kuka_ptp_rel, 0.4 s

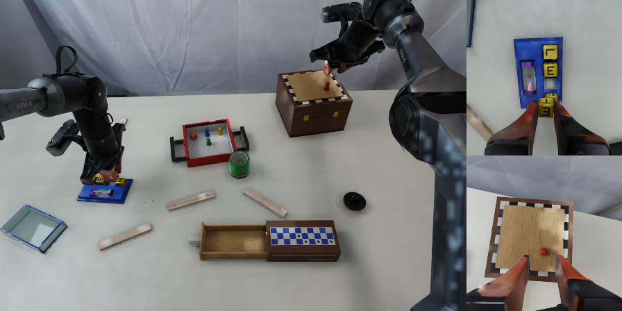R joints -1 134 -135 7 68 -13, 577 -286 183, 49 9 -87, 18 -98 0, 26. L joints -3 118 -81 3 61 -91, 378 240 58, 0 8 -100, 98 -19 -2, 17. Camera -75 -37 592, 68 0 -73, -3 -100 -3

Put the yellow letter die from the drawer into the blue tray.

R: GRIP(26.4)
L: PTP_REL {A1 0.85, A2 1.14, A3 0.56, A4 0.10, A5 -2.02, A6 -0.63}
L: GRIP(0.0)
